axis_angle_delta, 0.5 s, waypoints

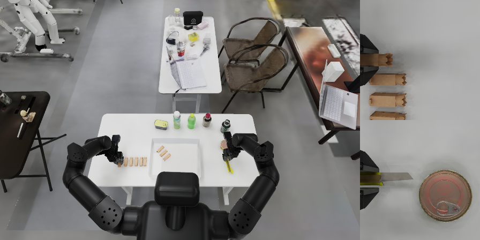R 461 -323 45, 1 -1 -100, 19 -98 1, 23. L 403 408 45, -1 0 -100, 6 -100 0, 17. Camera -91 -18 1378, 54 2 -84, 4 -100 0

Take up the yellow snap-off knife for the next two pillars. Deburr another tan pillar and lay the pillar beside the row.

right position: -0.2 -0.1 -2.2; rotation: -0.44 0.65 0.62 1.1; gripper: 0.0
left position: 1.5 0.3 -2.1; rotation: 0.23 -0.40 0.89 0.5; gripper: 0.0
